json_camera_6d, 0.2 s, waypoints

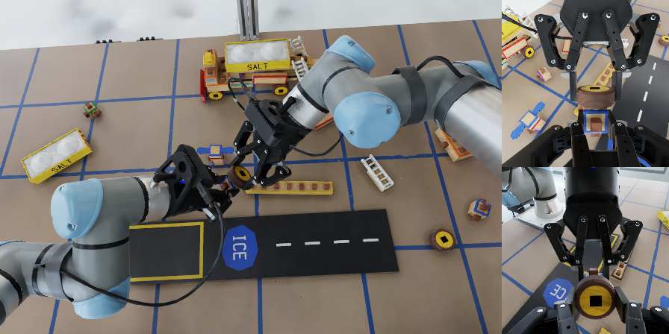R -21 18 666, -60 64 48, -52 -77 37, 52. L -47 40 677, 62 -5 78, 52 77 -36, 32. Camera 807, -6 -39 -92
{"right": {"position": [-0.021, 0.018, 0.666], "rotation": [-0.603, 0.028, -0.797, -0.521, -0.770, 0.368], "gripper": 0.052}, "left": {"position": [-0.047, 0.040, 0.677], "rotation": [0.586, -0.632, -0.507, 0.522, 0.773, -0.360], "gripper": 0.032}}

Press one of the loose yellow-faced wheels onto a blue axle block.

{"right": {"position": [-0.024, 0.020, 0.667], "rotation": [-0.605, 0.028, -0.795, -0.522, -0.769, 0.370], "gripper": 0.011}, "left": {"position": [-0.046, 0.041, 0.677], "rotation": [0.585, -0.633, -0.508, 0.522, 0.773, -0.362], "gripper": 0.000}}
